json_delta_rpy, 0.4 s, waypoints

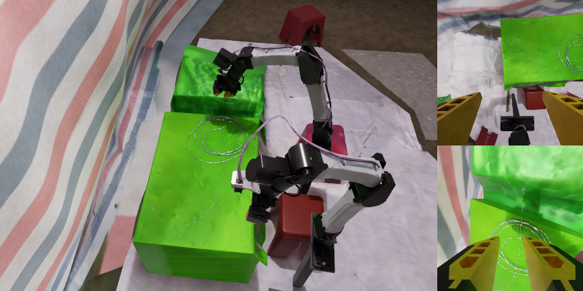R 458 -316 124, 40 -5 -92, -87 -33 -36, 35. L 272 275 302, 45 -2 -89, 2 -100 3, 94. Camera 283 762 1192, 10 -60 -80, -99 -17 0

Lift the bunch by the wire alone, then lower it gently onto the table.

{"right": {"position": {"x": 8.2, "y": -39.7, "z": -83.5}, "rotation": {"roll": 7.6, "pitch": 12.7, "yaw": 2.1}}, "left": {"position": {"x": 0.0, "y": 0.0, "z": 0.1}}}
